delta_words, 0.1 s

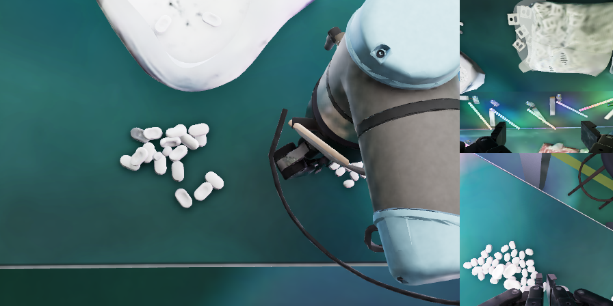R 160 760 208, 0 100 0, -87 0 -49, 8. L -320 372 276, 0 88 47, -100 0 -1, 87. Camera 790, 8 96 27, 100 -9 0

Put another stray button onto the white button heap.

R right 2 down 4 away 1 close 8 L open 1
